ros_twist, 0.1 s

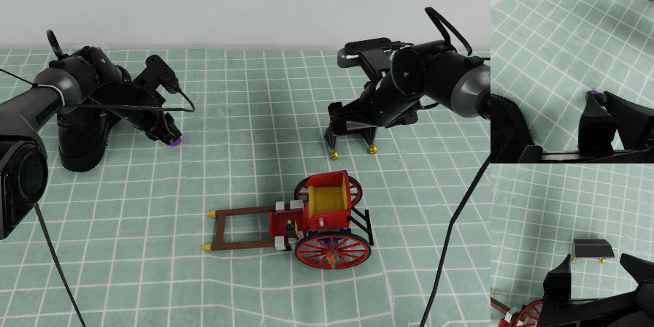R 510 -165 80, 42 7 -90, 19 -98 1, 96. L 531 186 41, 29 -41 -87, -80 -60 1, 20. Camera 12 52 577, 63 -1 -77, -1 -100 1

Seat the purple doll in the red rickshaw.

right_twist: {linear: {x: 0.000, y: 0.000, z: 0.000}, angular: {x: 0.00, y: 0.00, z: 0.00}}
right_gripper: {position: 0.097}
left_twist: {linear: {x: -0.074, y: -0.129, z: 0.058}, angular: {x: -0.07, y: 0.01, z: -0.16}}
left_gripper: {position: 0.000}
